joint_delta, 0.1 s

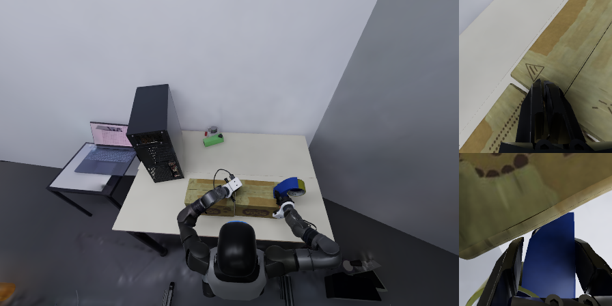R joints -65 -103 85 -34 -56 22 16, 338 -218 180, 92 13 -38, 5 90 42, 45. L joints -69 40 -36 -10 -51 66 -4, 372 2 166, 59 -56 -59, -79 -56 -25, 4. Camera -127 14 1055, 64 4 -77, 5 -100 -1

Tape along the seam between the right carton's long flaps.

R512464511555520467418475 L511499484500493519495501
